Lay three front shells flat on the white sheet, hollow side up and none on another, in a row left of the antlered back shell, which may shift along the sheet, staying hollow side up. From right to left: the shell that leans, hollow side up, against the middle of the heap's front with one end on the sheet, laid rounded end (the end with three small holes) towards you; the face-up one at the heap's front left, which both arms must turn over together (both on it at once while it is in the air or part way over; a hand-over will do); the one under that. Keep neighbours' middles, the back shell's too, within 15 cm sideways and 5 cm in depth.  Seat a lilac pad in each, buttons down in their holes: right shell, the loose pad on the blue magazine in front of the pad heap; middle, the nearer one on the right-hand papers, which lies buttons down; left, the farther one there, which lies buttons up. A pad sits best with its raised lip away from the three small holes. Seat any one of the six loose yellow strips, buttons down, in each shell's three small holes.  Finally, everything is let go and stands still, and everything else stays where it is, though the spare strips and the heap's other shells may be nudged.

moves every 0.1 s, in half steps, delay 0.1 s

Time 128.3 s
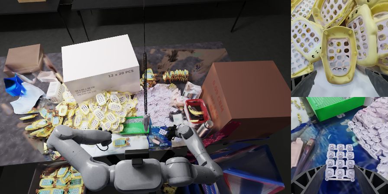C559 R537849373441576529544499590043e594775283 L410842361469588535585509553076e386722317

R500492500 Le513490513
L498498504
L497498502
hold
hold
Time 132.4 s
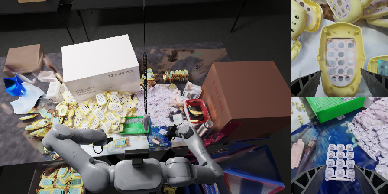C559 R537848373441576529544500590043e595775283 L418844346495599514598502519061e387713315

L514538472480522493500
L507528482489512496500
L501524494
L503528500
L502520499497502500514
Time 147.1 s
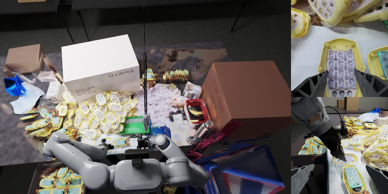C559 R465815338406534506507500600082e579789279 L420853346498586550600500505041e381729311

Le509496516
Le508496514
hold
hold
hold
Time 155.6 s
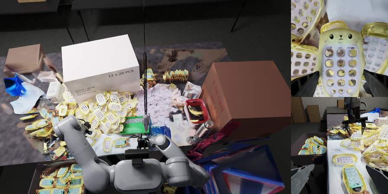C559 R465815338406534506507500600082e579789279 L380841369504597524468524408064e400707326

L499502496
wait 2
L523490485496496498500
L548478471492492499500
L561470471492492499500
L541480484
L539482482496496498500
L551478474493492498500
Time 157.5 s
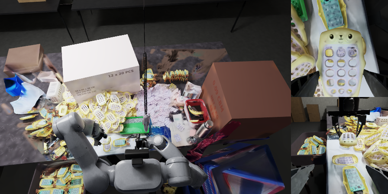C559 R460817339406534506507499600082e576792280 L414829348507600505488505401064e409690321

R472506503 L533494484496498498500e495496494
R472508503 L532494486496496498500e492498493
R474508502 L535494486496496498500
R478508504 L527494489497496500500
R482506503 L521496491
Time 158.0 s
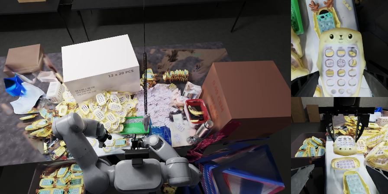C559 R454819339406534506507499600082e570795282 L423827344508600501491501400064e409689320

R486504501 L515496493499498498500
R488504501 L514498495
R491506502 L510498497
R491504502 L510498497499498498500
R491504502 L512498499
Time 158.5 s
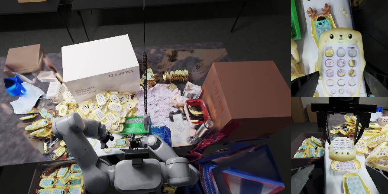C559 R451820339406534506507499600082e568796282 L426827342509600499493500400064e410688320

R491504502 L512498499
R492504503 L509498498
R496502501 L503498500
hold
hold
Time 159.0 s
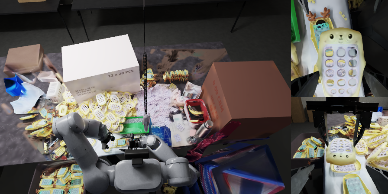C559 R449821340406534506507499600082e566796283 L428826341510600499493499400064e410688320

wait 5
R480506503
R464510502
R458508502
R477504503
R481502502
R481504502
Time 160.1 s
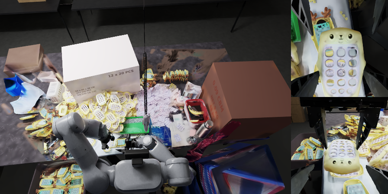C559 R443823340406534506507500600082e561798285 L428826341510600499493500400064e410688320

R480504500
R484504502
R487502503
R488502501
R488502501
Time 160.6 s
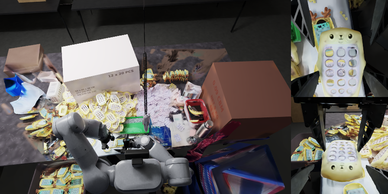C559 R439824340406534506507500600082e558799286 L428826341510600499493500400064e410688320

R488502501
R488502501
R493500500500500500494
R497498500500500500494
R500498500500500500488
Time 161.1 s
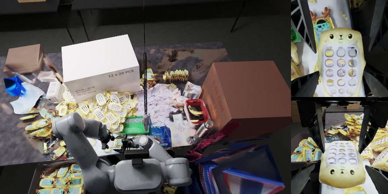C559 R437825340406534506507500600078e556800286 L428826341510600499493500400064e410688320

R500498500500500500488
R500498500500500500488
R500498500500498500488
R499498498500498500488
R499498498500500500489
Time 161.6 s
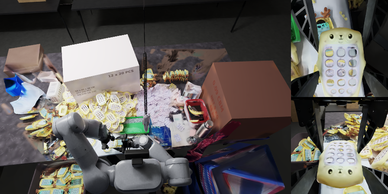C559 R437825341406535507507500600064e556800286 L428826341510600499494499400064e410688320

R500498497498500501494
R499498498498500501494
R499498498500500500494
R499498498500500500504
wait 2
L500500503498500501515
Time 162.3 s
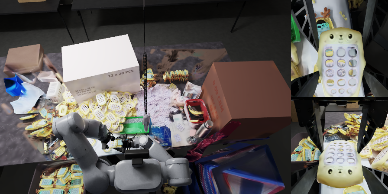C559 R437825341407535507507500600063e556800286 L428826341510600499493499400064e410688320

L500500503498500501515
L500500500500500500510
R503504500 L501502494
R503504500 L501500494
R501504502
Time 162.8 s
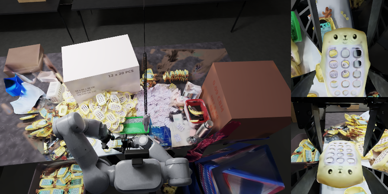C559 R436825340406534506507500600063e556800286 L428826342510600499493500400079e410687320

hold
L487474500
L474446502
L474448509
L459476512
L437496510
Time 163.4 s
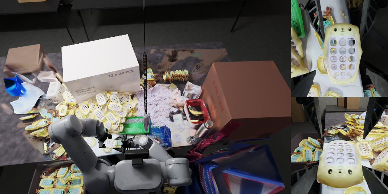C559 R437825340406535506507500600063e556799286 L423819342510600498493499400079e409683314

L431502512
R501500502532488498500 L435512514501504502494e469520496
R501500502563476497500 L435524514501512502494e468528504
R504502502562476495500 L444528513501510502495
R504502502564476494500 L450540513501514504500
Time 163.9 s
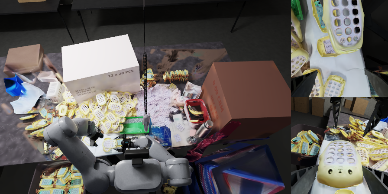C559 R436825340406534506496472596063e558798290 L407821345509600498487500401073e404686313

R501500502574474494500 L454550515502522506500
R501498502562478495500 L463546511501520504500
R500496500562476495500 L466548511501520504500
R501496502568474496500 L467548516502522503500
R501496502559478498500 L470546510500520503500e485542517
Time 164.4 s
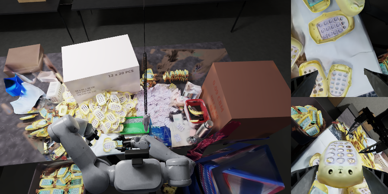C559 R437825340406535506475423559063e563796296 L397833348504600499469500405072e402695320

R501496502532488498500 L485526507500510503500e488526507
R500496500526490498500 L489522506501506502500
R498496501532488498500 L486522508501510502500
R499496498530488500500 L485522507501510502500
R500496500524492499500 L489518506501508502500
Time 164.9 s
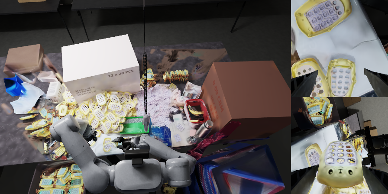C559 R437825340406535506468409526063e564794299 L392840350501600499459500409072e400702323

R501498502519494498500 L491516504500506500500
R500496500516494501500 L494512505500506500500
R500496500513494500500 L494510505
R500498500512496499500 L495510504500504500500
R498496501513496500500 L496508505500506500500
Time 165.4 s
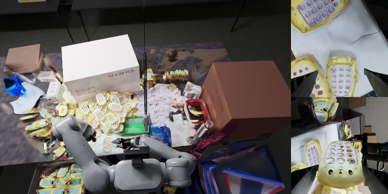C559 R437825340406535506466407510063e565793301 L389843351500600499455499411072e400705325

R499496498513496500500 L496508505
R500496500508496501500 L498506504
R500496500546482498500 L500504503
R500498503586470494500
R500498500596464494500
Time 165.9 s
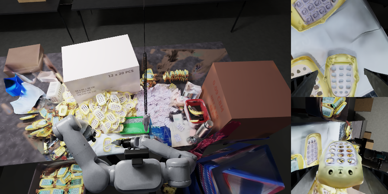C559 R437825341406535507465409479063e566792303 L388844351500600499453499412072e400707325

R500496500596462494500
R501496502598464493500
R501496502598464493500
R500494497596462494500
R500494500596462494500
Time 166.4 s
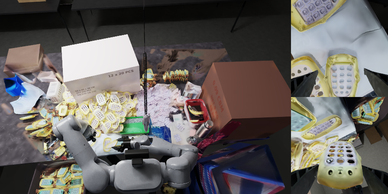C559 R437826341406535507481467407063e569786312 L388844351500600499453499412072e400707325

R500496500556478497500
R500496500513494500500
hold
hold
L500520497501502502500
L498540494
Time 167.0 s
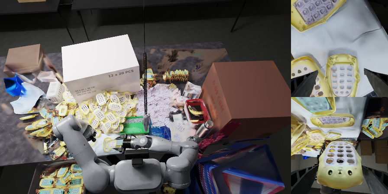C559 R437825340406534506493500400063e570782317 L389845352500600500452500412072e400707326

L498530491
L498524494
L498526501
L499520498500500500494
L499506498500498500494
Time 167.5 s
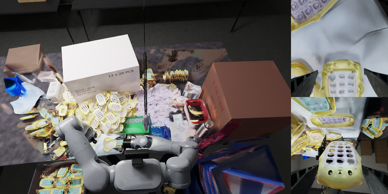C559 R437825340406534506493500400063e570782317 L389852351500600500452500412071e399713328

L498500501500498500488
L498500501500500500488
L498500501500500500490
L499500498500500500493
L499500498500500500494
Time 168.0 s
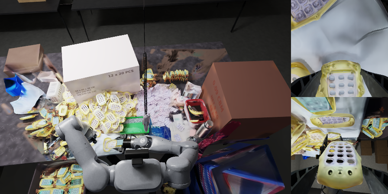C559 R437825340406534506493500400063e570782317 L388853351500600500452500412059e399713327

L499500498500500500494
L497492492500500500504
L493486488
L491474489
L493466490
L496476495e489478483
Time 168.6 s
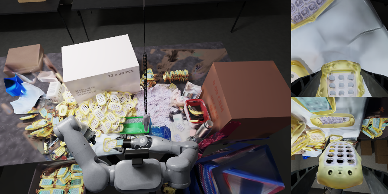C559 R437825340406534506493500400063e570782317 L387849349500600500452500412059e398711326

L499490498e491492489
hold
hold
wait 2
L498498501500484500500
L496496501500468500500
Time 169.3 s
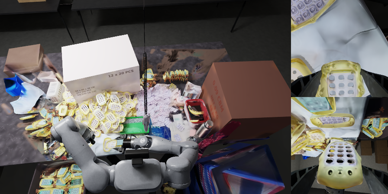C559 R437825340406534506493500400063e570782317 L387847348500600500454500411059e397708324

L494496502501462502500
L491494504501462502500
L492494503500462500500
L491496504501462502500
L494496505501462502500
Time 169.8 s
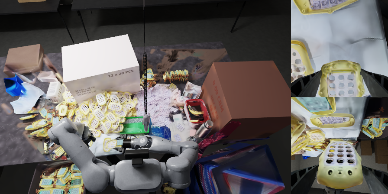C559 R437825340406534506493500400063e570782317 L385846348499600499487499401059e394708321

L494496502500462500500e479504479
L492496503500462500500e475506477
L494496505502462499500
L492496506503462500500
L491496504501462502500
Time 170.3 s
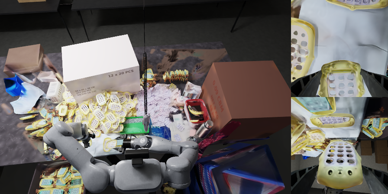C559 R437825340406534506493500400063e570782317 L384845348499600499522499403059e389710317

L492498503500462500500
L494498505500462500500
L492498503501462502500
L492500503501462502500
L492500503500464500500
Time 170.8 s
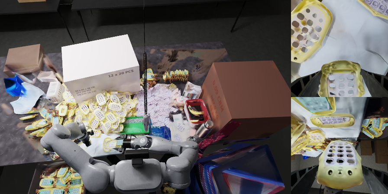C559 R437825340406534506493500400063e570782317 L382845348499600498555499417059e386711313

L492500503500464500500
L491502502501462502500e480516477
L491504502501462502500e479518476
L494504502502460499500
L491504502500462500500
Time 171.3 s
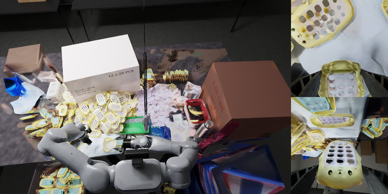C559 R437825340406534506493500400063e570782317 L381845349499600498580500440059e382714309

L491506502500462500500
L491506502500462500500
L490506500498462501500
L490506500498462501500
L491506502500462500500
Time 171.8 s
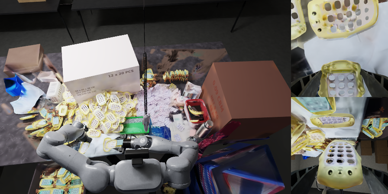C559 R437825340406534506493500400063e570782317 L379846349500600497596499472059e380718306

L490506500500462500500
L490516500500464503500
L492526499500468503500
L496534498500482500500
L494536499
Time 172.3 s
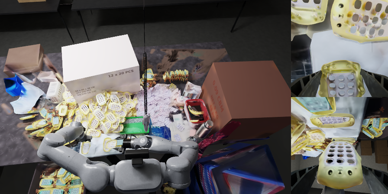C559 R437825340406534506493500400063e570782317 L377850349500600497600500503059e378721306

L496522498498500501514
L499508498498500501510
L500502500500500500505
hold
hold
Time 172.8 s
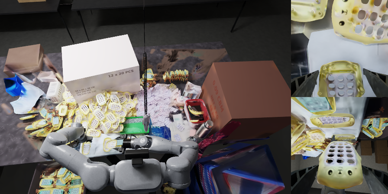C559 R437825340406534506493500400063e570782317 L377853349501600497600500504069e379723307

hold
L497470500
L498440501
L501454504
L501484504
L499500496
hold
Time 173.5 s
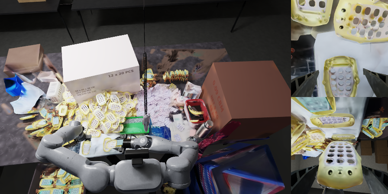C559 R437825340406534506493500400063e570782317 L377846349500600497600500504069e377719303

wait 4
L513488497506514498508
L529476495510530497508
L542470498512534493505
L542468498514534492500
L539470498514532492500
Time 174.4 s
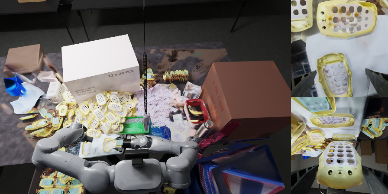C559 R437825340406534506493500400063e570782317 L382841348502600503599498483077e375717297

L540470497514532492500
L540470500514532492500
L539472498514532492500
L536474498514534492500
L538474496511534491500
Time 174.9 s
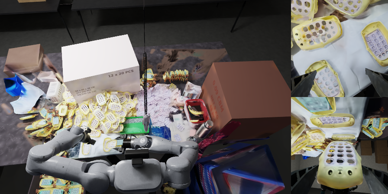C559 R437825340406534506493500400063e570782317 L391835347511599513588496453077e374713288

L536474495511534491500
L535476496511534491500
L535480493510534493500
L536482495511534491500
L535484493510534490500
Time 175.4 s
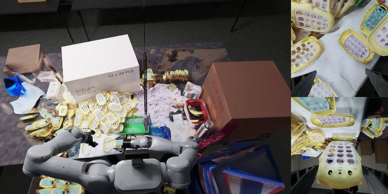C559 R437825340406534506493500400063e570782317 L401829346524596518569496428077e375707286

L534484492507534490500
L534486494507534490500
L536490495507534490500e496508498
L535494493506534488500e493516498
L536494495506534485500
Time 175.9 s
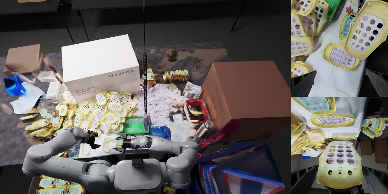C559 R437825340406534506493500400063e570782317 L410826344538591514542497409077e375706286

L533496497505532486500
L535498496505532486500
L520500497502520493500
L516500495502516493500
L520498497504522492500
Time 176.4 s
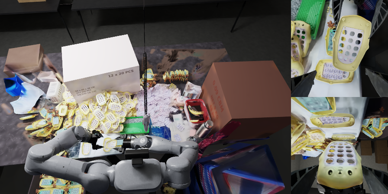C559 R437825340406534506493500400063e570782317 L418825342550586506517497402077e374710288

L520500497502520493500
L512500499500510497500
L509500498500510497500
L510498497501512494500
L510500497501512494500
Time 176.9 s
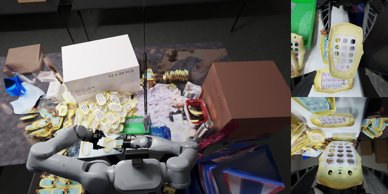C559 R437825340406534506493500400063e570782317 L422824342555584501504499400077e375712291

L510500497502512496500
L512500499502512496500
L509500498502512496500
L504500499502506499500
hold
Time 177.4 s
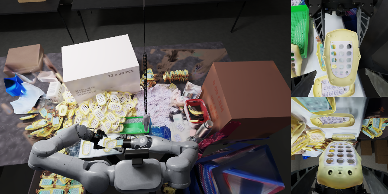C559 R437825340406534506493500400063e570782317 L425824341558581497494501400077e375713293

hold
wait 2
L508512497503498498500
L514520495505498496500
L516522491504498495500
L512514493504498495500
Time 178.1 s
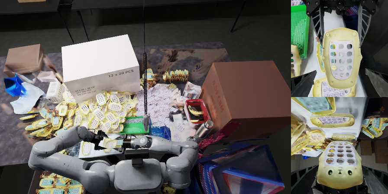C559 R437825340406534506493500400063e570782317 L426827341559581500495503400077e375714293

L511512494
L510510497
L510510500
L508510501
L507510500
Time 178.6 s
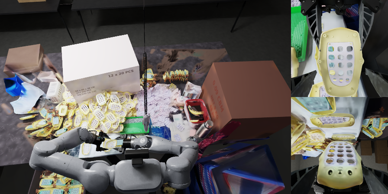C559 R437825340406534506493500400063e570782317 L429830340560580501496505400077e375716294

L507510500
L503506500500500500494
L500502500500500500494
L498500501500500500488
L500500500500500500488
